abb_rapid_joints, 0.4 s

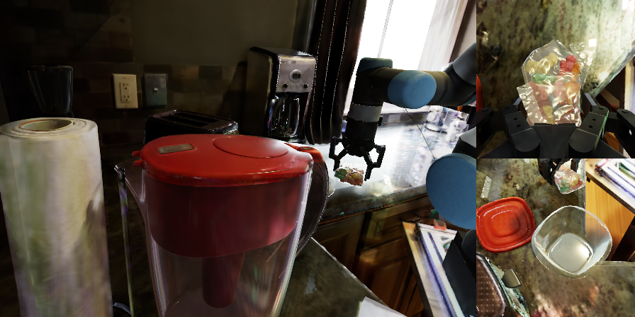R joints -237 -92 143 -140 -90 39, 291 -208 57, -1 0 -100, -99 12 1, 68. Camera 358 587 370, 30 -88 -37, -94 -34 6
MoveAbsJ [-237.5,-92.4,142.6,-139.8,-90.0,39.5], vmax, fine, tool0;
g_MoveTo 67.6;

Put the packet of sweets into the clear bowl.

MoveAbsJ [-237.6,-97.4,140.2,-132.6,-90.0,39.4], vmax, fine, tool0;
g_MoveTo 27.4;
